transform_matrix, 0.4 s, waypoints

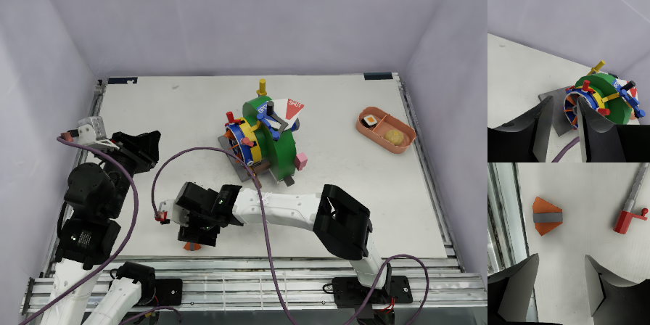R 150 149 62, 5 49 -87, 100 -4 3, 53. L 259 234 373, 99 -17 1, -15 -85 50, 27. Camera -165 18 971, 51 2 -86, -1 -100 -2
right matrix: 0.024 0.999 0.047 0.150 0.872 -0.044 0.488 0.149 0.489 0.029 -0.872 0.062; gripper: 0.053
left matrix: 0.071 -0.150 0.986 0.259 0.500 -0.850 -0.165 0.234 0.863 0.505 0.015 0.373; gripper: 0.027

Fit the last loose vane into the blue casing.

right matrix: 0.004 1.000 0.011 0.137 0.869 -0.009 0.495 0.166 0.495 0.008 -0.869 0.055
left gripper: 0.028
